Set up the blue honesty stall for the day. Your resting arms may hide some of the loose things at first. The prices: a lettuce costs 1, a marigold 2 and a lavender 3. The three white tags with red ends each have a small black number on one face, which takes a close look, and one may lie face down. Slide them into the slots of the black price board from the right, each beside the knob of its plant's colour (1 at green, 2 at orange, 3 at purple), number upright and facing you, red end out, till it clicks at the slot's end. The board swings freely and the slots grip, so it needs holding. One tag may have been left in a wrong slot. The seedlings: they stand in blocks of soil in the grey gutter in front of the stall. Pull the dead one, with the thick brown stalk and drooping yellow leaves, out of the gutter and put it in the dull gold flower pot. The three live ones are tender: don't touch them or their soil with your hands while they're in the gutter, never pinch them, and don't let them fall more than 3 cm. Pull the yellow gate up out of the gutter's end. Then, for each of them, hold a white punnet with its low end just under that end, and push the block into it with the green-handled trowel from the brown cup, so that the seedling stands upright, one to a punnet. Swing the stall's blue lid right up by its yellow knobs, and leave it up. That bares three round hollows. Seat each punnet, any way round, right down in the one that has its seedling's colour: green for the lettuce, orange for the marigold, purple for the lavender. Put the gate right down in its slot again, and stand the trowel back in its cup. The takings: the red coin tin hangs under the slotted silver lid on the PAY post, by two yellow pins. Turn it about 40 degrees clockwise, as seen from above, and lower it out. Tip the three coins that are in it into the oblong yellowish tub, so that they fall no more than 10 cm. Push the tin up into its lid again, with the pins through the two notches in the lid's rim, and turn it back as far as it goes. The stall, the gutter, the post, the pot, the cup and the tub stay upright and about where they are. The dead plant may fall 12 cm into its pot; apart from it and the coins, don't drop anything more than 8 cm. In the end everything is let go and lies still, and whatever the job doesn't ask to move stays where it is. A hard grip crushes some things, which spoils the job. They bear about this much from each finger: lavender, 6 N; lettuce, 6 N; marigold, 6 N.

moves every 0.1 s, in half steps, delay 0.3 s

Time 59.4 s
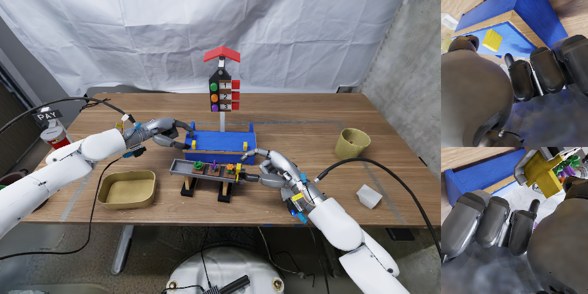C547 R514620338414548515483500401041e582595212 L472630372574567491505507600044e400577264

R498500502500500500492 L500498502500500500492
R498500500500500500492 L500498502500500500492
R498498498500500500492 L502496502500500500492
R498498498500500502492 L500496502500500500492
R498500498500500502492 L500498502500500500492
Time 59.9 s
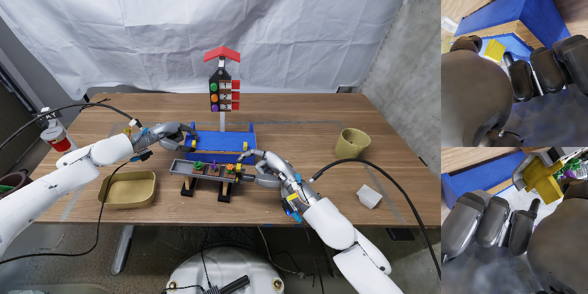C547 R513621339413548515483500401031e581596213 L475633372574567491505507600032e402579265

R498502500500500500492 L500498502500500500492
R500502502498500500492 L500500500500500500492
R500502502498500500492 L500500500500500500492
R500502500500500500495 L500500500500500500495
R500502500500500498495 L500500500500500500495
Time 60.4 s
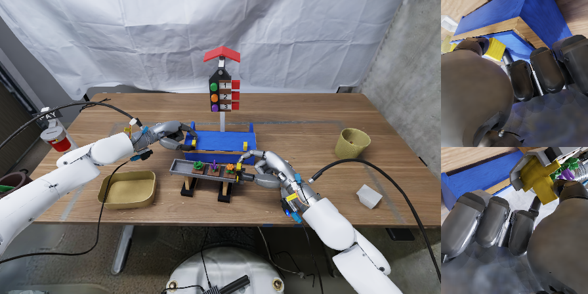C547 R512621339413547515483500401020e581596213 L475632373574567491505507600020e402579265

R500482500500500498506 L500500500500500500506
R500462500
R500444500 L500488502483500493500
R500442498 L500476506469498488500
R500462498 L501470510465498489500
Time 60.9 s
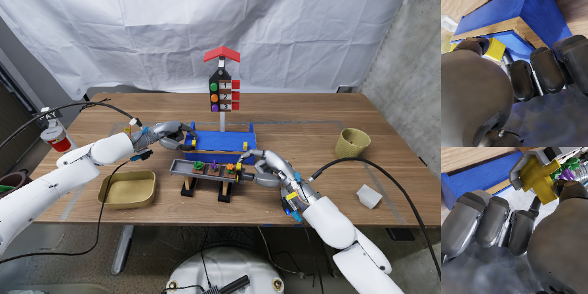C547 R512618339413548514483499401020e581596212 L475632373574567491505507600020e402579266

R500482496 L501468514463496489500
R502496498 L501466518463496489500
R500496498 L500466520465494487500
R500496498 L500466526465492487500
R500496498 L500464530465492487500
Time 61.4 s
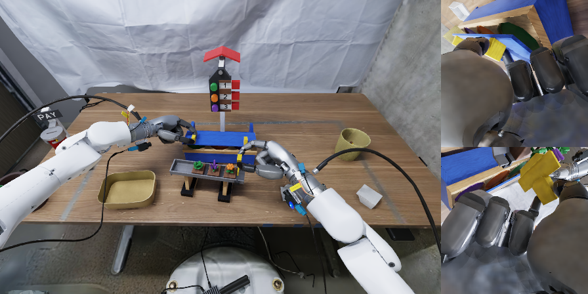C547 R512611339413548515483500401020e581595210 L475626375581553475505537593020e402577270

R500496498 L501464534467490489500
L501464540467488489500
L502466546467486489500
L502468550467484489500
L502474554469482490500
